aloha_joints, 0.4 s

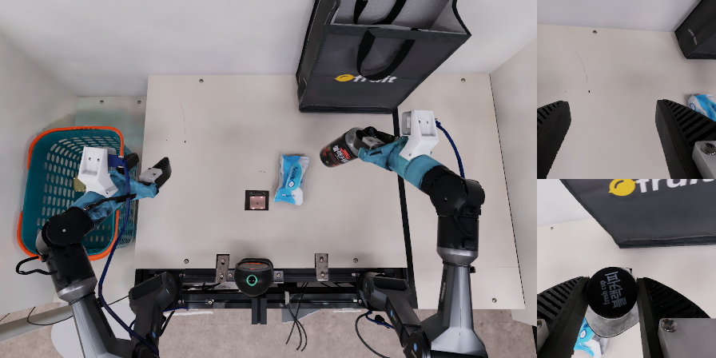R joints -8 69 -68 30 56 -12, 342 -222 412, 65 34 -68, 10 -93 -36, 39. L joints 26 58 -55 -44 62 44, 292 267 395, 71 -33 -62, -21 -94 27, 73. Camera 103 1 1095, 21 0 -98, -1 -100 0
[0.450, 1.020, -0.967, -0.770, 1.079, 0.761, 0.77, -0.132, 1.199, -1.195, 0.525, 0.974, -0.215, 0.41]

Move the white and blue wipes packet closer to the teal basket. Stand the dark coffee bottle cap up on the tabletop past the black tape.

[0.538, 1.099, -0.944, -0.797, 1.056, 0.722, 0.77, -0.268, 1.195, -1.168, 0.476, 0.964, -0.247, 0.00]
